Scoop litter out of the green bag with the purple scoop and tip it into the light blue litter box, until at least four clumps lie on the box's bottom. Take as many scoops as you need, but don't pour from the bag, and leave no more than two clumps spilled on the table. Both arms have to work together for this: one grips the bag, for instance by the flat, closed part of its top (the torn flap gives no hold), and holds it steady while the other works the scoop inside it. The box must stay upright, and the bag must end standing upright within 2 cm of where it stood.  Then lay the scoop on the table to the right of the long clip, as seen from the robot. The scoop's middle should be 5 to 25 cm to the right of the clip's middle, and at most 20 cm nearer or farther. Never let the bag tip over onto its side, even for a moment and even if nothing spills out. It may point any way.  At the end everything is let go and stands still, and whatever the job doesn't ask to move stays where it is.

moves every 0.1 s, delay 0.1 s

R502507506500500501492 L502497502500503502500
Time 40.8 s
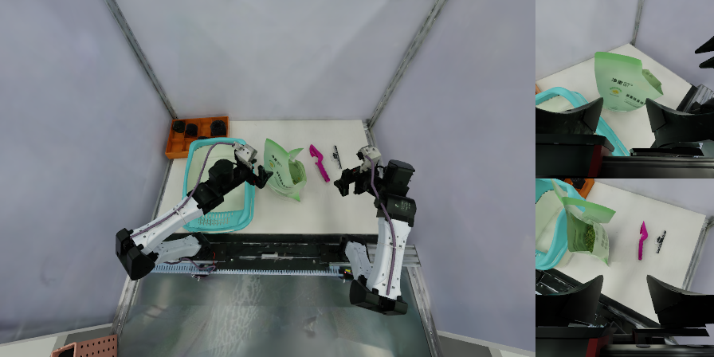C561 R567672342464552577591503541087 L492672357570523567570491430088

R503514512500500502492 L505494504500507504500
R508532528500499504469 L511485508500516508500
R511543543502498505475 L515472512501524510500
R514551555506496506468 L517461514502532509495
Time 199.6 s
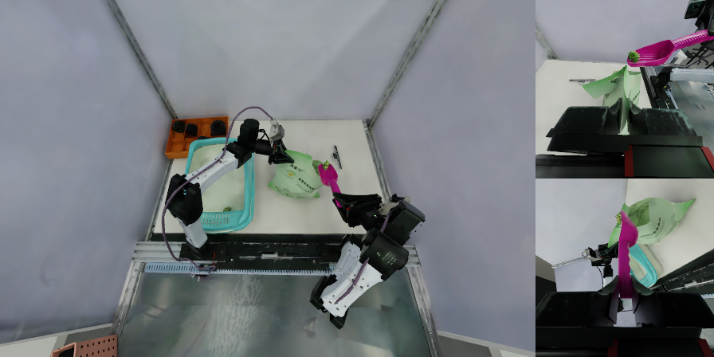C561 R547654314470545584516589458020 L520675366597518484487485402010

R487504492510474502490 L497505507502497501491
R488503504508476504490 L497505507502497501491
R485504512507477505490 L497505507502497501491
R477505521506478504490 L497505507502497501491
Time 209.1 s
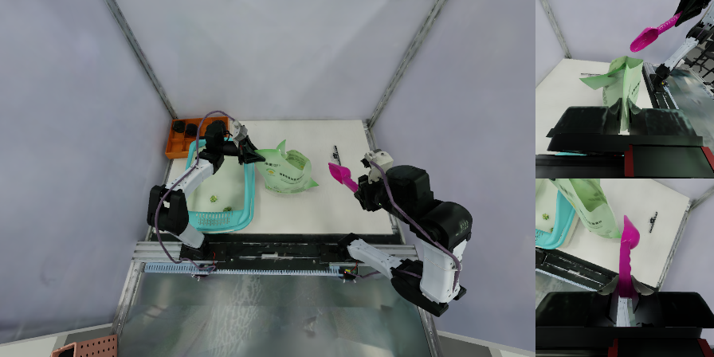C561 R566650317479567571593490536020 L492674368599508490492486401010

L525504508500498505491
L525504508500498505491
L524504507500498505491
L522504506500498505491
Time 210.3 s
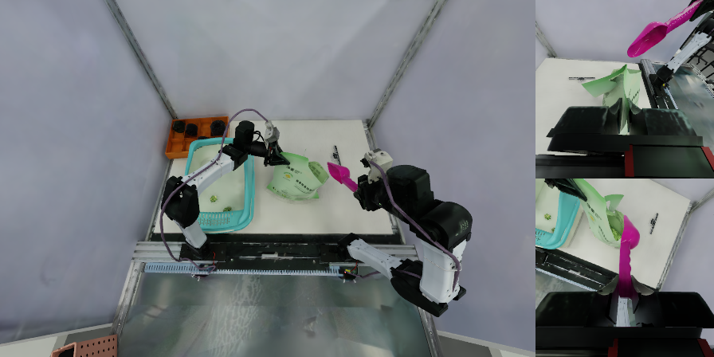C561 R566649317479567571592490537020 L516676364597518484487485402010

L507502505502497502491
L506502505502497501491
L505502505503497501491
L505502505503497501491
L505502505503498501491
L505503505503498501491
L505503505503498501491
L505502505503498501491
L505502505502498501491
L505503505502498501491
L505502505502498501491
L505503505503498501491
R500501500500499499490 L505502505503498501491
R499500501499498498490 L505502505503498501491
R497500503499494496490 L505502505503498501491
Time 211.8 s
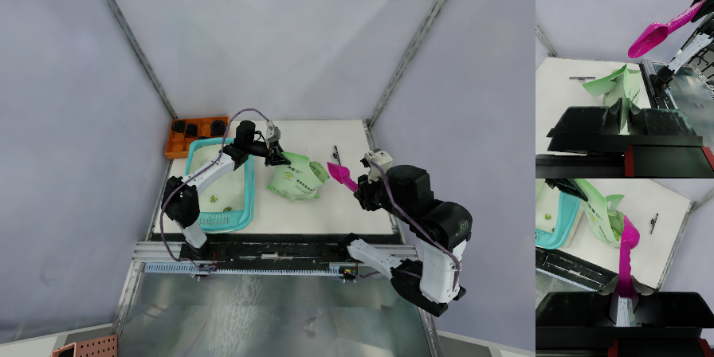C561 R566649317479567571592490537020 L517675364597518485488485402010

R495499506498491495490 L505503505502498501491
R491500512496488495490 L505502505502498501491
R486501515495484496490 L505502505502498501491
R480506517492485497490 L505502505503498501491
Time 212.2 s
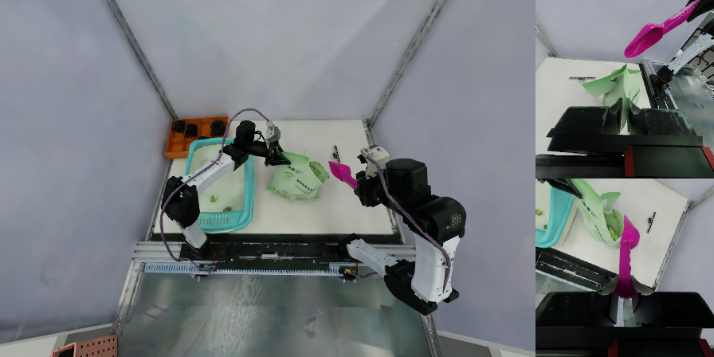C561 R567650320482570569591486538020 L517675364597518485488485402010

R478509517491486498490 L505502505503498501491
R479510517491489497490 L505503505503498501491
R482510517492490497490 L505502505503498501491
R485510517492491496490 L505502505502498501491
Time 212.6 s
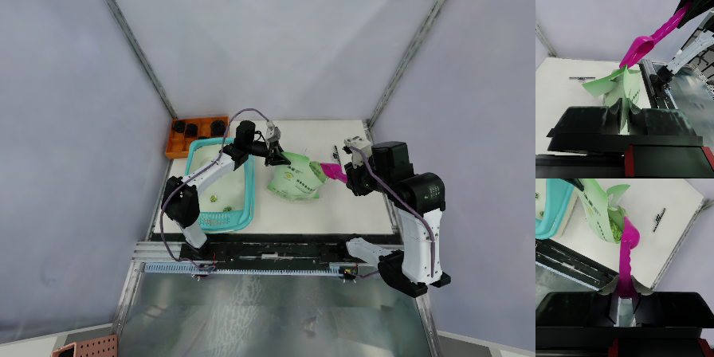C561 R563654328480579558587487548020 L517675364597518485488485402010

R488510518493491495490 L505502505502498501491
R486511518493488495490 L505503505502498501491
R485510516494486495490 L505502505503498501491
R483510516494483497490 L505503505503498501491
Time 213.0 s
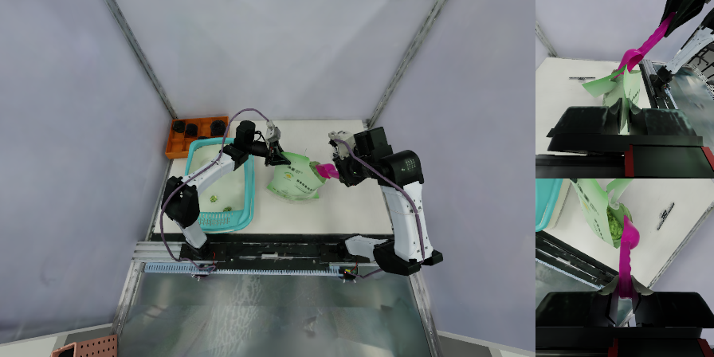C561 R560659336482586548583487555020 L517675364597518485488485402010

R482510517494481498490 L505502505503498501491
R483512516492485503490 L505502505503498501491
R486513516489489507490 L505502505502498501491
R489516513485499513490 L505502505502498501491
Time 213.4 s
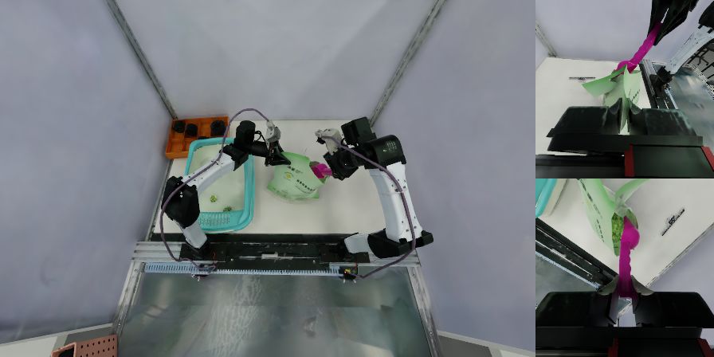C561 R557664343480591537575489566020 L517675364597518485488485402010

R489517511482507518490 L505503505502498501491
R490517506479517520490 L505503505503498501491
R490516503477524521490 L505502505503498501491
R490514500475530520490 L505502504503498501491
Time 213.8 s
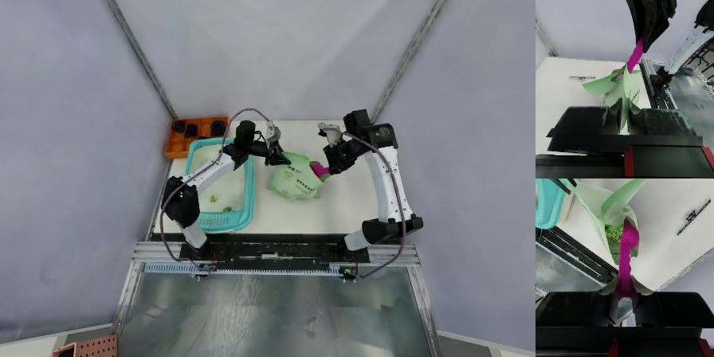C561 R556669349470592525580510559020 L517676365597518486488485402010

R491514498473534519490 L505502504503498501491
R491511496473537517490 L505502504503499501491
R491509494472539516490 L505502504503499501491
R492507493472540514490 L505502503503499501491
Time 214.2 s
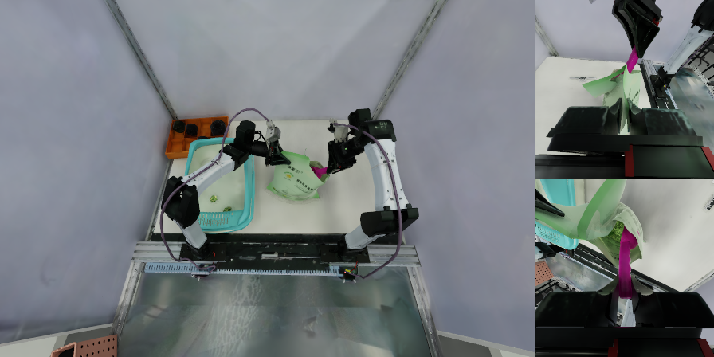C561 R555674351462591517591533527020 L517676365597518486489484402010

R491506493472540514490 L505502503503499501491
R492505492472541513490 L505502503503499501491
R491503490472542512490 L505502503503499501491
R489504492475535509490 L505502503503499501491
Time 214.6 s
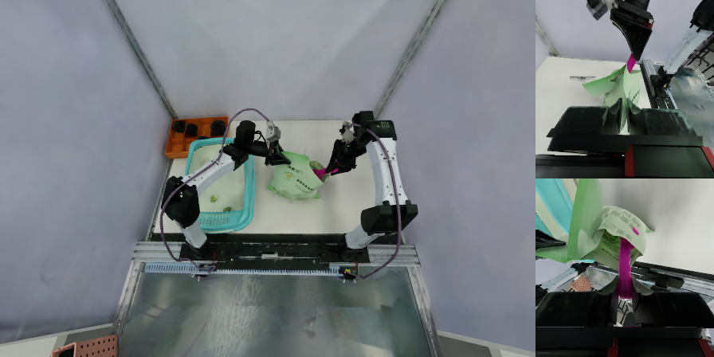C561 R554676352460591513589542484020 L517676365597518486489484402010

R487505493477529507490 L505502503503499501491
R484509497484508504490 L505502503503499501491
R482516500489490501490 L505502503503499501491
R482519497492482503490 L505502503503499501491
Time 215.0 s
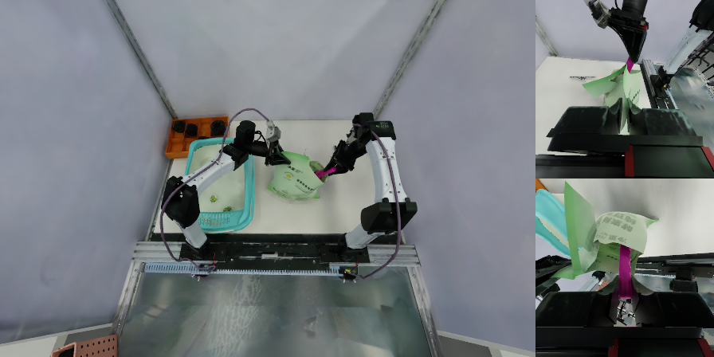C561 R553678353458591509581541458020 L517676365597518486489484402010

R483516492495481507490 L505502503503499501491
R487508490499485510490 L505502503503499501491
R489509490500488511490 L505502503503499501491
R489507490493503511490 L505502503503499501491
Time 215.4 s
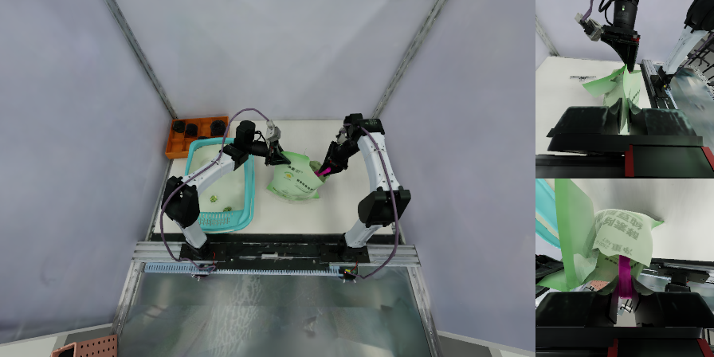C561 R549683355454589501584544469020 L517676365597519486489484402010

R491505491486517510490 L505502503503499501491
R493502491483522508490 L505502502503499501491
R494500491482524506490 L505502503503499501491
R494499490485518504490 L505502502503499501491
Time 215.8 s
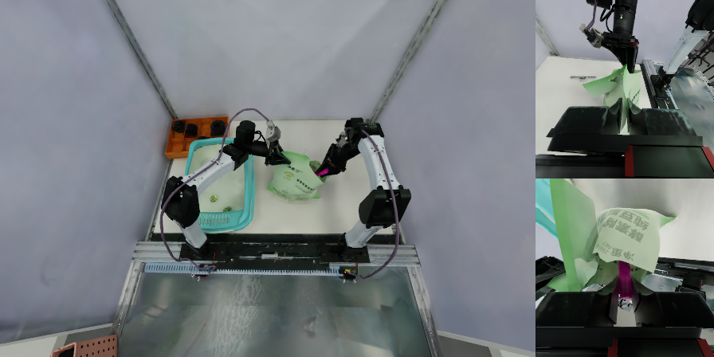C561 R547685356445584501576550458020 L517676365597519486489484402010

R494500489487513502490 L505502502503499501491
R496501489494500501490 L505502503503499501491
R497501488500490500490 L505502503503499501491
R499503487510474498490 L505502503503499501491
